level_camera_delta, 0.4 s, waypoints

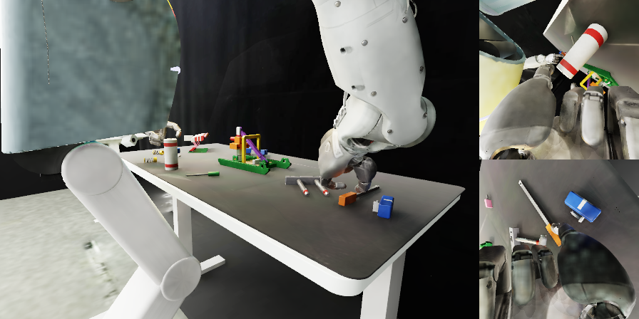R 242 164 524, 56 67 48, 65 0 -76, 22, tips -36 -80 201, -32 -106 199, -18 -75 101, 2 -78 93, 20 -85 82. L -252 93 864, 56 50 -67, 77 0 64, 59, tips -53 67 199, -53 136 199, -21 77 100, 0 79 94, 18 86 83. Camera 200, 0 19 98, 100 0 0

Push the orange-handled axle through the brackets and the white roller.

R506524506500500501502t500499500i500501500r500500500 L500500500500500500502t500500500i500500500
